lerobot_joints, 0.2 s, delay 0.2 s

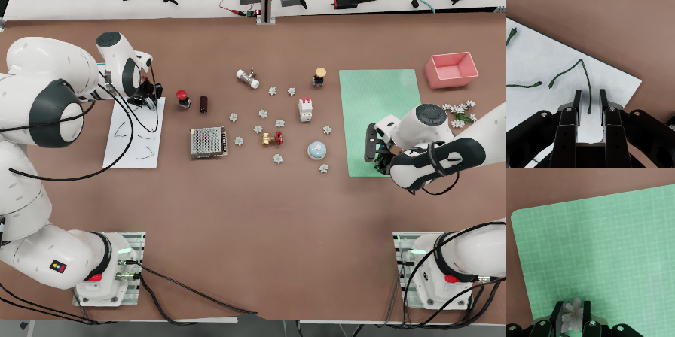R joints 7 3 15 -166 -7 170 -51, 309 -389 18, 0 1 -100, 98 -19 0, 22. L joints -24 29 16 -123 -16 150 -21, 561 444 20, 0 0 -100, 41 -91 0, 23. Camera -53 25 1032, 33 3 -94, 0 -100 -3
{"right_j1.pos": 7.2, "right_j2.pos": 2.9, "right_j3.pos": 15.0, "right_j4.pos": -166.3, "right_j5.pos": -6.5, "right_j6.pos": 169.7, "right_j7.pos": -50.7, "right_grip.pos": 25, "left_j1.pos": -24.4, "left_j2.pos": 29.1, "left_j3.pos": 15.7, "left_j4.pos": -122.7, "left_j5.pos": -16.5, "left_j6.pos": 150.2, "left_j7.pos": -21.2, "left_grip.pos": 26}

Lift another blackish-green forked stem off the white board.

{"right_j1.pos": 7.3, "right_j2.pos": 2.7, "right_j3.pos": 15.1, "right_j4.pos": -166.3, "right_j5.pos": -6.6, "right_j6.pos": 169.2, "right_j7.pos": -50.5, "right_grip.pos": 5, "left_j1.pos": -24.4, "left_j2.pos": 29.5, "left_j3.pos": 15.6, "left_j4.pos": -122.6, "left_j5.pos": -16.6, "left_j6.pos": 150.4, "left_j7.pos": -21.0, "left_grip.pos": 22}
